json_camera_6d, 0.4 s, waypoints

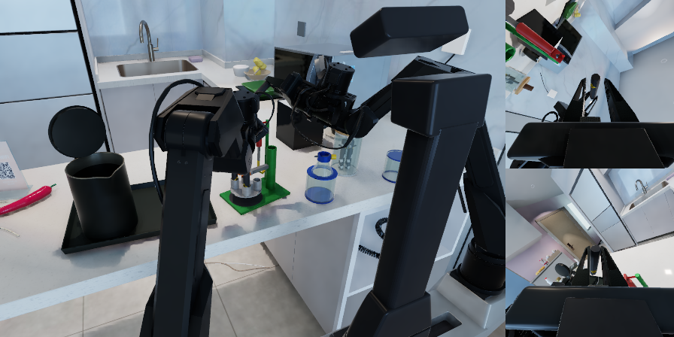R 46 -219 826, -73 -50 47, 38 27 88, 17. L -15 -152 822, 3 -53 85, -70 -62 -36, 32. Camera 533, 0 -87 -49
{"right": {"position": [0.046, -0.219, 0.826], "rotation": [0.567, -0.823, 0.004, 0.385, 0.269, 0.883], "gripper": 0.017}, "left": {"position": [-0.015, -0.152, 0.822], "rotation": [-0.716, 0.579, 0.391, -0.698, -0.617, -0.365], "gripper": 0.032}}

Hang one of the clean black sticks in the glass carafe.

{"right": {"position": [0.046, -0.218, 0.826], "rotation": [0.563, -0.827, 0.000, 0.388, 0.264, 0.883], "gripper": 0.000}, "left": {"position": [-0.017, -0.155, 0.832], "rotation": [-0.720, 0.579, 0.383, -0.693, -0.620, -0.367], "gripper": 0.028}}
